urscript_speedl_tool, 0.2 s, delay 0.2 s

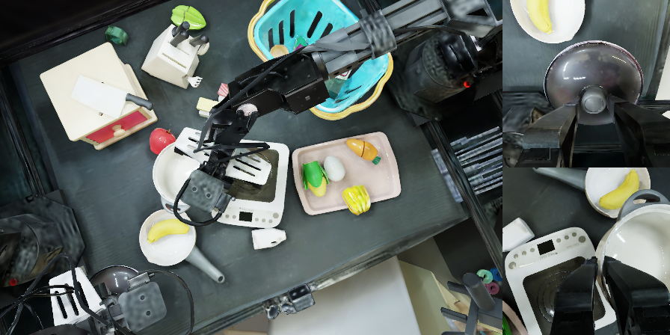R -63 581 34, -27 83 -49, -91 -5 41, 2. L -222 547 -158, 0 100 0, 41 0 -91, 26. Camera 714, 1 99 12, 100 -1 0

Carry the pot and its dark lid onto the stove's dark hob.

speedl(in_tool([-0.038, -0.098, -0.024, 0.00, 0.00, 0.00]), a=5) # right
rq_move(255) # right
speedl(in_tool([0.000, 0.000, 0.000, 0.00, 0.00, 0.00]), a=5) # left
rq_move(255) # left
